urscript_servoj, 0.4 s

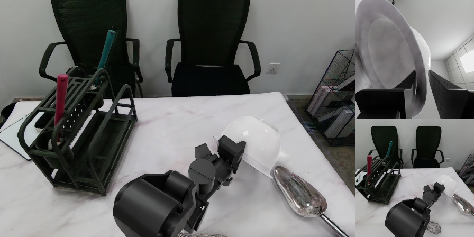R joints -66 101 22 86 12 -88, 393 131 167, 98 20 10, -9 -7 99, 20. Camera 36 -80 642, 40 59 -70, 84 -55 1
servoj([-1.1602, 1.7711, 0.3883, 1.4932, 0.2116, -1.5441])
rq_move(195)

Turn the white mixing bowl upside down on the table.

servoj([-1.1354, 1.7425, 0.3143, 1.4933, 0.2416, -1.5488])
rq_move(204)
